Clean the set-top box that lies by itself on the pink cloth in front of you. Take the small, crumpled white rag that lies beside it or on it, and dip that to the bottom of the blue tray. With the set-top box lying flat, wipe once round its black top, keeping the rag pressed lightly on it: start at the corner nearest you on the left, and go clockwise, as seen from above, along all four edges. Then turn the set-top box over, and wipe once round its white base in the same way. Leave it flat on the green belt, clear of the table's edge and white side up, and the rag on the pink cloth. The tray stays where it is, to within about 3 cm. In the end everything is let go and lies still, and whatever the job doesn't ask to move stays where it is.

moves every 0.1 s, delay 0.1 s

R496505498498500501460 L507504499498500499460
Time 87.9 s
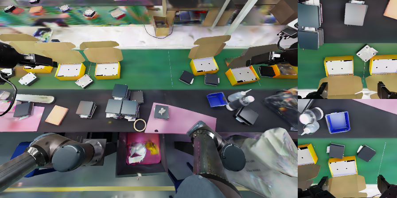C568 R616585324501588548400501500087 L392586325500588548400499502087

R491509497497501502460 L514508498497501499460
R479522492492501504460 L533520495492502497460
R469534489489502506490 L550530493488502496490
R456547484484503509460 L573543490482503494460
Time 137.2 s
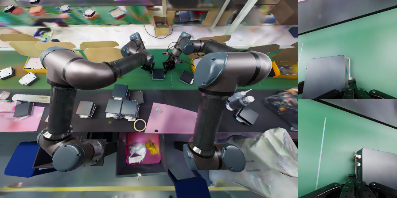C568 R537688389463586465409459496000 L507688389538586466409541501000

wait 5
L500500500
R500500500 L501500500
L502500500
R499500500 L502500501
L503500501
L503500501
L504500501
R498500500 L504500500
R498500500 L504500500
R498495500505497503500 L504495501505504497500
R498491501510494507500 L504491501510507493500
R498486501515490510500 L504486502516510490500
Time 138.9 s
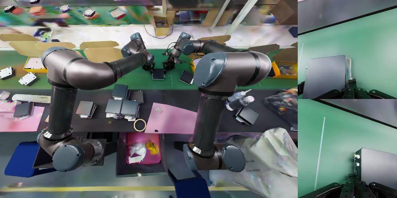C568 R537688389463587466409459495000 L508688389538586466409541502000

R497482502518488512500 L504482502519512488500
R497480503520487513500 L504479502521513488500
R497479503521487513500 L504479503522514488500
R497480503522486513500 L504479503523515489500
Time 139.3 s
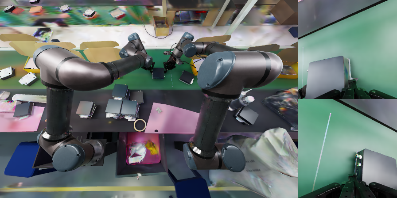C568 R537684389458587475414453479000 L508685389543587476414548518000

R497480503522486512500 L504479503523515489500
R497481503523485511500 L504481503523516490500
R497482503523485510500 L504482503524516491500
R498484504523485509500 L504484504524516492500
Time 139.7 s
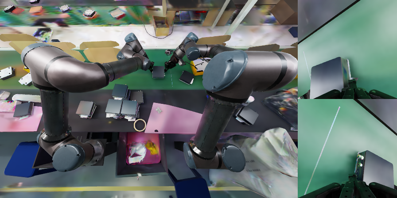C568 R537680390452586486422450461000 L508681390548586486422550537000

R498485504523485508500 L504485504524516493500
R498486504524485507500 L504486504524516494500
R498486504524485506500 L504486504524516495500
R498487504524484504500 L504487504524516496500
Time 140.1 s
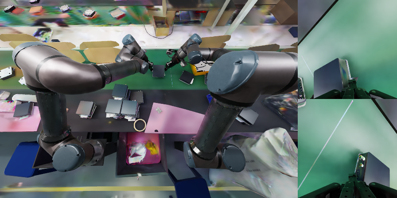C568 R537678391448585496431455443000 L509678391552585497430545556000

R498488505524484503500 L503487505524517497500
R498488505524484502500 L503488505524517498500
R498489505524484501500 L503488505524517500500
R498490505524485500500 L503489505524516501500
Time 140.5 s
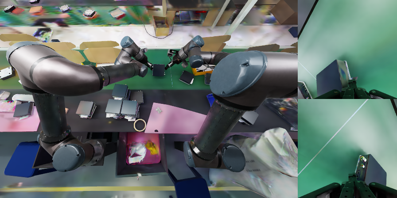C568 R537675392446584506441467427000 L509676392554584506440533573000

R498490505524485499500 L503490505525516502500
R498491505524485497500 L503491505525516503500
R498492504524485496500 L503492505525516504500
R498493504524485495500 L503492505524515505500
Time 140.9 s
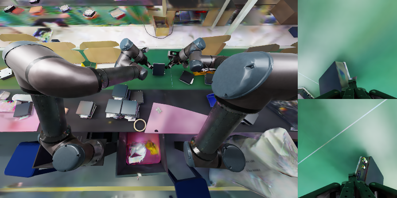C568 R537674394446583516450484415000 L508674394553583516450516585000

R498494504524486494500 L503493504523515506500
R497495503519489495500 L503494503518511505500
R497496503519489495500 L503495503518511506500
R497497503519489494500 L503496504519511506500
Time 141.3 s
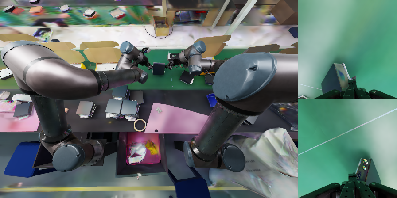C568 R537673395448582525459502409000 L509673395552582525459498591000

R497497502515491495500 L504496503515509505500
R497497503516490494500 L504496503516510506500
R497497503517490493500 L504496503518511507500
R497497503520489491500 L504496504520512509500
